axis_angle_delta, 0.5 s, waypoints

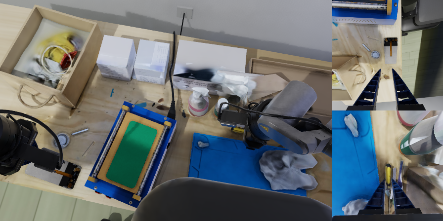R 377 -190 19, 8 3 -100, 100 -4 8, 16. L 190 373 161, 0 0 -100, -99 14 0, 30. Camera 131 23 848, 31 5 -95, 17 -99 0

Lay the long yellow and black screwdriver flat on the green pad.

right position: -0.1 0.1 3.2; rotation: 0.47 -0.67 0.58 0.5; gripper: 0.0
left position: 0.0 0.0 0.0; gripper: 3.0
